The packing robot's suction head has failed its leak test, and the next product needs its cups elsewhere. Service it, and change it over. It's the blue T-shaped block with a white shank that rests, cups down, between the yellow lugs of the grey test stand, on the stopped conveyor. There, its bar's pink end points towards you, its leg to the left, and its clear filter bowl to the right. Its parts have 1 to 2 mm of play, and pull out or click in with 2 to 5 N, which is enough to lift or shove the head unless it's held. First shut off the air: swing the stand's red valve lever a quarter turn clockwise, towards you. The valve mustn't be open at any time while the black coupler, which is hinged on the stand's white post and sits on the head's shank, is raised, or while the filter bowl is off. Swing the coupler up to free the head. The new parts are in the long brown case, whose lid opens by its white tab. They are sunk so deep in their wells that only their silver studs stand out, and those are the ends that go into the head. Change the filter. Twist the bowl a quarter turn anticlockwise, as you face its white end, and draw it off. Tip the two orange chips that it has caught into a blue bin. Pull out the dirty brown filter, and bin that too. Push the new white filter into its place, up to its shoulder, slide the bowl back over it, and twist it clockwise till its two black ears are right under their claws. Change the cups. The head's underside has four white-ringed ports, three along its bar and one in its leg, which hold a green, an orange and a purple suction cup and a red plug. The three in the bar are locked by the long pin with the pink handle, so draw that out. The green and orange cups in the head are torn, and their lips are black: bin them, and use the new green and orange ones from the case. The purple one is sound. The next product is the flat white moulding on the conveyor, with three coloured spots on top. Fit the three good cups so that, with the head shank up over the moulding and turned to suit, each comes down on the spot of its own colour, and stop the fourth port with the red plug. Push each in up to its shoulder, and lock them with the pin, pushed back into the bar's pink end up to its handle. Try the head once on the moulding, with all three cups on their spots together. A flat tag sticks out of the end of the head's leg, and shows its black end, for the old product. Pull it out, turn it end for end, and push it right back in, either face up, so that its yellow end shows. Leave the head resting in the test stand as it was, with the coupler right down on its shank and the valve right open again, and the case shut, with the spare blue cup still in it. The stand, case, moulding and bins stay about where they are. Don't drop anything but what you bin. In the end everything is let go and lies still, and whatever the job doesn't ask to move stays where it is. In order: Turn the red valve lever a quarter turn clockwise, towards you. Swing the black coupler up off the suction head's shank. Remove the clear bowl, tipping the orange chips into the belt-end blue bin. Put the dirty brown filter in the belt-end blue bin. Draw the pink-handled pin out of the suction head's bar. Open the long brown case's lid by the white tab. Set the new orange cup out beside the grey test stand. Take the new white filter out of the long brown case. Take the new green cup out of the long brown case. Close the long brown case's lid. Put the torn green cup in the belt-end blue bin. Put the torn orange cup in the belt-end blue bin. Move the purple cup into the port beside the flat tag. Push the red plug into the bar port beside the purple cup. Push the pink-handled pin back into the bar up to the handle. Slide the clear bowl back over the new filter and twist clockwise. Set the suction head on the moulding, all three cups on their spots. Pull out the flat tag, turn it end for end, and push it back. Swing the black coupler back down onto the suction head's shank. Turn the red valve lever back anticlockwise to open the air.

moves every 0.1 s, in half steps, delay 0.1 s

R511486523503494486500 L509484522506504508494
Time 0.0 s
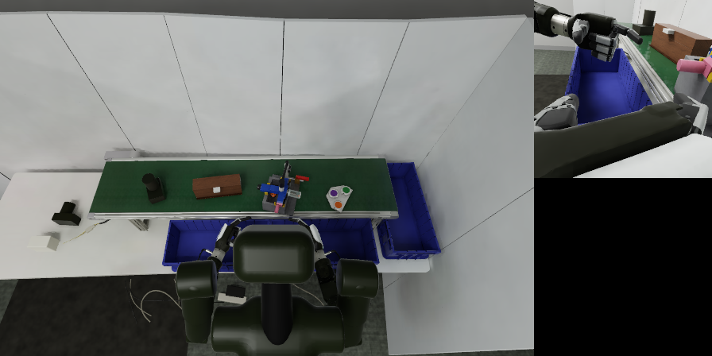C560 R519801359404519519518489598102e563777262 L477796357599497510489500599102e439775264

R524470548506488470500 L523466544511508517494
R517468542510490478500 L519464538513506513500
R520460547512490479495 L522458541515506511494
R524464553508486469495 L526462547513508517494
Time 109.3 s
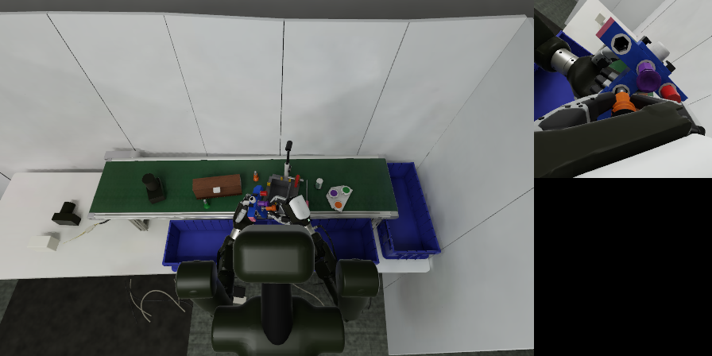C560 R501756368407533519492433574015e568781282 L477756372526404495523501597022e456780283

R535488491
R546514490499504491491
R554538489494508485491
R559552488493510483491
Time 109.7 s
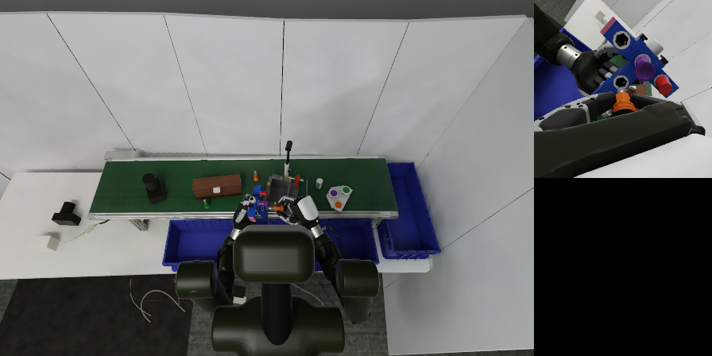C560 R508756366409535521491433574015e574779279 L477756372526403496523502597022e456780283

R557554488494510481491
R559554488494510481491
R559554488494510481491
R558554490494512481491
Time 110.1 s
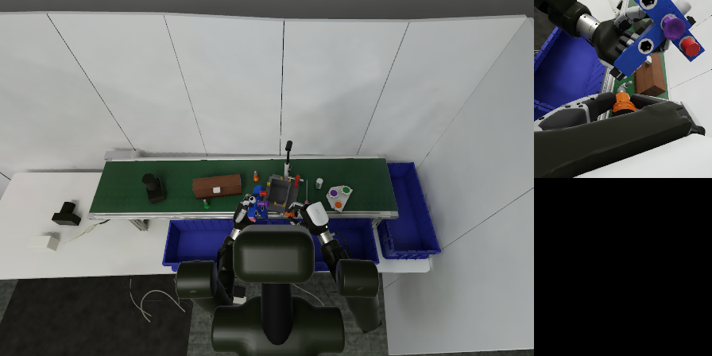C560 R519766364415546525489438577015e581776272 L477756372526403496523502597022e456780283

R559554488494510481491
R557554488493510483491
R559554488494510481491
R559554488492510480491
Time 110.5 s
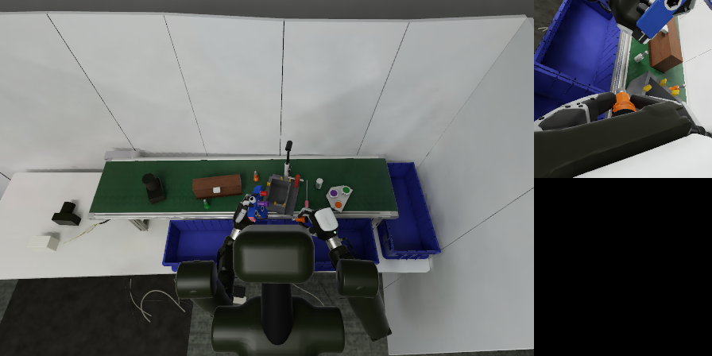C560 R530776363423557529487442581015e586773266 L477756372526403496523502597022e456780283

R554548489493510483491
R537532491495506490491
R530528493496506492491
R529526495497506490491
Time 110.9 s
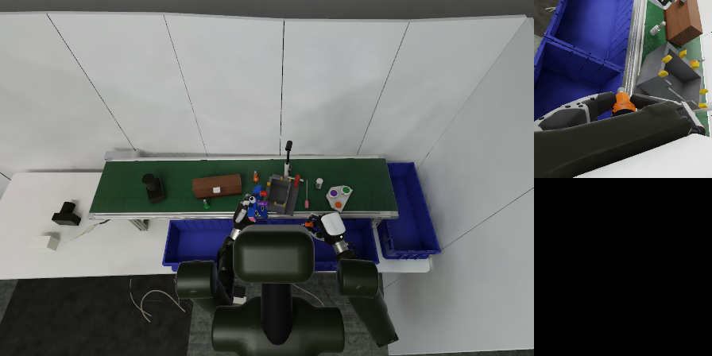C560 R539784361431565530487447584015e590770263 L477756372526403496523502597022e456780283

R527524494497504490491
R523520495498504493491
R520518496498504493491
R516514495498502495491e513492498
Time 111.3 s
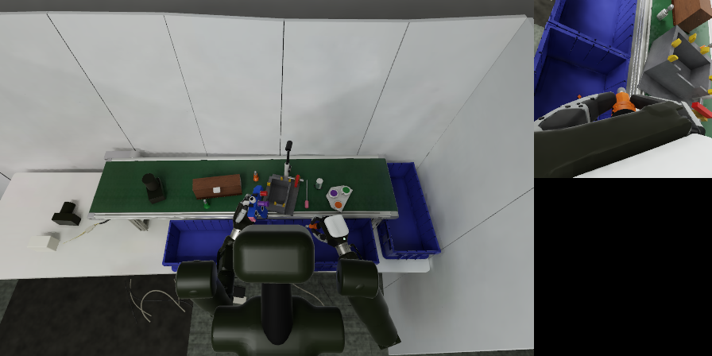C560 R543788361435569531486449585015e591769261 L477756372526403496523502597022e456780283

R514512496499502496491e515492499
R514512496499502496491
R510514495498502495491
R512512496
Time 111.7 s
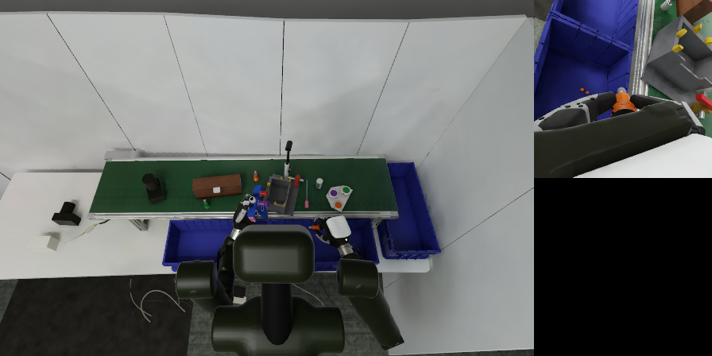C560 R546790361437571532486449585015e593768261 L477756372526403496523502597022e456780283

R508508496499500497533
R503506497501500498533
R501502498501500498519
R501502498500500500506
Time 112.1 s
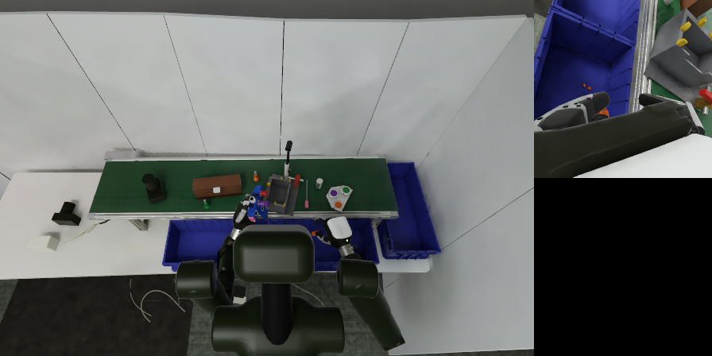C560 R547791360439572532486450586034e593767260 L477756372526403496523502597022e456780283

hold
hold
hold
hold
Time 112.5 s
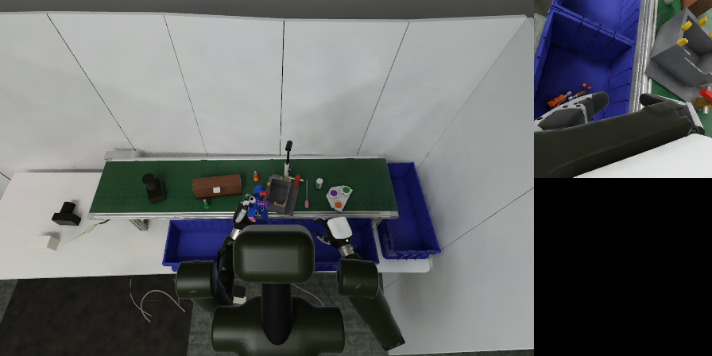C560 R547791360439572532486450586035e593767260 L477756372526403496523502597022e456780283

hold
hold
hold
hold
